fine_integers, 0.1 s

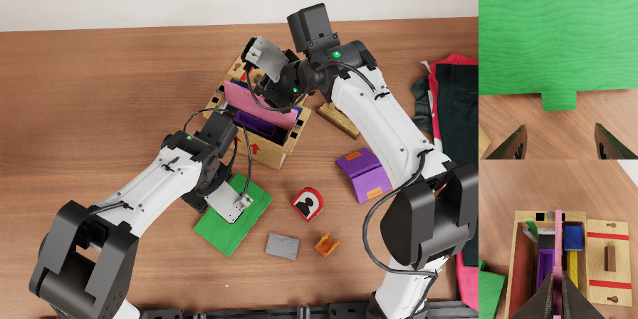R 436 -24 201, 29 54 -79, 88 -48 0, 7. L 271 90 62, 5 -3 -100, -77 64 -6, 56. Camera 24 31 896, 36 -1 -93, -4 -100 0
43579,-2416,20054,-23200,-13731,-7937,667,27145,9026,6208,-13159,28112,-756,5558

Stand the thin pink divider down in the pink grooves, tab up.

43630,-2527,18068,-23242,-13653,-7953,0,27150,9034,6213,-13166,28107,-765,5620
